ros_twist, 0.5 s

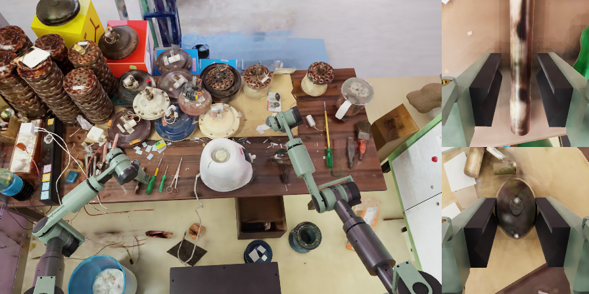R 740 -283 22, 42 -26 -87, -52 -85 0, 29. L 518 336 22, 8 -1 -100, -27 -96 -1, 27. Camera 63 15 1348, 40 -2 -91, -5 -100 0

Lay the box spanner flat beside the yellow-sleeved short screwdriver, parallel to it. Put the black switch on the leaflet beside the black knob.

right_twist: {linear: {x: 0.014, y: 0.003, z: 0.061}, angular: {x: -0.03, y: -0.06, z: 0.17}}
right_gripper: {position: 0.018}
left_twist: {linear: {x: 0.008, y: -0.052, z: 0.149}, angular: {x: -0.21, y: -0.23, z: -0.39}}
left_gripper: {position: 0.075}
